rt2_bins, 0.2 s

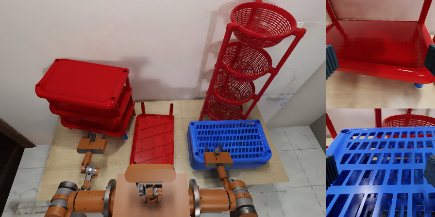R 382 -386 246, 93 1 -37, 0 -100 -1, 88. L 466 391 271, 94 0 -34, -2 -100 -4, 88. Camera -127 -26 1444, 56 -2 -83, -1 -100 2

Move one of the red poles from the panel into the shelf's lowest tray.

0 129 138 129 111 131 136 115 132 118 119 128 141 120 96
